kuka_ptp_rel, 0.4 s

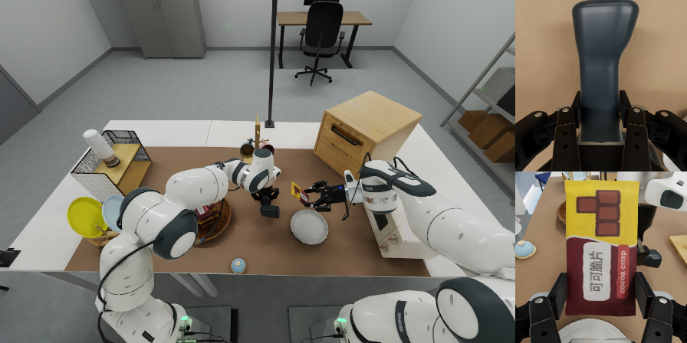R joints 6 -20 -8 -150 73 113 -124, 415 -180 209, 11 91 -41, 99 -12 0, 66. L joints -33 22 -8 -105 -2 129 -40, 501 -14 45, -3 -6 -100, 5 -100 6, 42. Camera -81 17 964, 65 1 -76, 1 -100 -1

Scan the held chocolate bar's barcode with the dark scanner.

R: GRIP(26.4)
L: PTP_REL {A1 -0.84, A2 1.82, A3 0.69, A4 -0.20, A5 1.09, A6 1.37, A7 -0.90}
L: GRIP(66.4)
